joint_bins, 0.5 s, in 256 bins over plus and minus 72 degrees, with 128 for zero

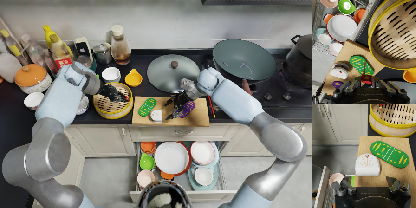R joints -103 -62 72 77 84 -15 -65, 528 -35 71, -2 57 -82, 100 3 0, 82. L joints 81 75 -28 -77 60 -10 -69, 561 166 142, 24 -57 -79, 89 45 -6, 25. Camera 2 18 891, 58 0 -82, 0 -100 0

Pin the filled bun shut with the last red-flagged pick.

128 128 128 128 128 128 128 201 134 130 112 134 136 124 122 0
